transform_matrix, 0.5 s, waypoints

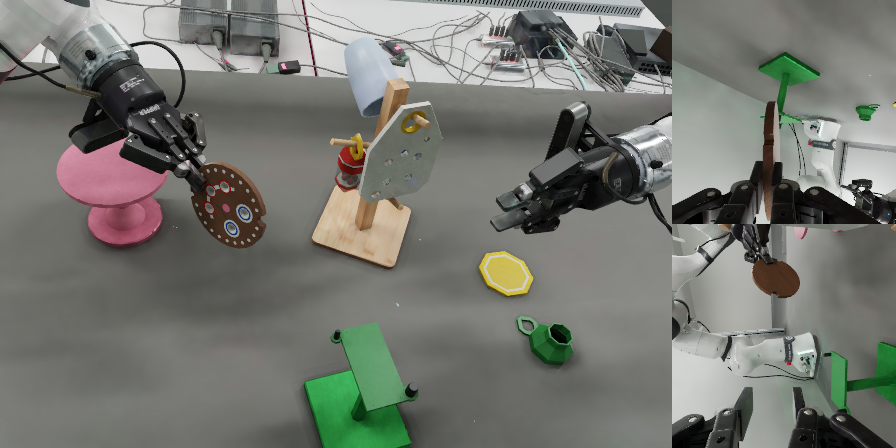R 303 -146 302, -26 94 -21, 1 -21 -98, 34. L 405 233 259, -68 -64 -37, 73 -64 -23, 8. Camera -116 197 787, 63 -19 -75, -13 -98 14
right matrix: 0.966 0.012 -0.258 0.303 0.254 -0.214 0.943 -0.146 -0.043 -0.977 -0.209 0.302; gripper: 0.034
left matrix: 0.095 0.732 -0.675 0.405 0.425 -0.643 -0.637 0.233 -0.900 -0.227 -0.372 0.259; gripper: 0.008

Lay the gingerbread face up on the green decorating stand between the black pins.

right matrix: 0.954 -0.003 -0.298 0.267 0.298 -0.003 0.954 -0.064 -0.003 -1.000 -0.002 0.273
left matrix: -0.284 0.477 -0.832 0.345 0.763 -0.413 -0.497 0.152 -0.581 -0.776 -0.246 0.271; gripper: 0.000
